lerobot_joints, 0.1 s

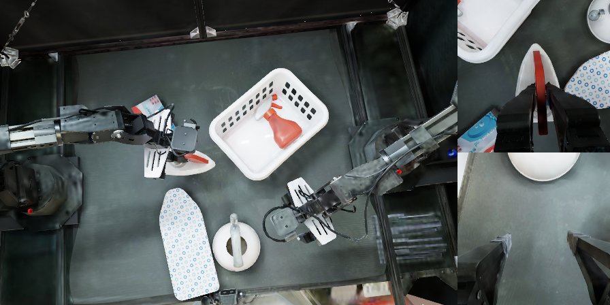R joints 26 -13 43 1 34 6, -155 -172 101, -19 36 -91, 93 35 -6, 63. L joints 10 -7 27 -16 44 30, 25 71 159, -12 -48 -87, -98 22 1, 10. Camera -194 -23 1018, 24 -2 -97, -11 -99 -1
{"right_j1.pos": 26.0, "right_j2.pos": -12.6, "right_j3.pos": 43.4, "right_j4.pos": 1.2, "right_j5.pos": 34.3, "right_j6.pos": 6.4, "right_grip.pos": 100, "left_j1.pos": 9.6, "left_j2.pos": -7.2, "left_j3.pos": 26.6, "left_j4.pos": -16.0, "left_j5.pos": 43.7, "left_j6.pos": 29.8, "left_grip.pos": 16}

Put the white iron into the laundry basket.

{"right_j1.pos": 26.0, "right_j2.pos": -12.6, "right_j3.pos": 43.4, "right_j4.pos": 1.2, "right_j5.pos": 34.3, "right_j6.pos": 6.4, "right_grip.pos": 100, "left_j1.pos": 13.6, "left_j2.pos": -6.9, "left_j3.pos": 12.7, "left_j4.pos": -20.7, "left_j5.pos": 59.3, "left_j6.pos": 40.4, "left_grip.pos": 0}
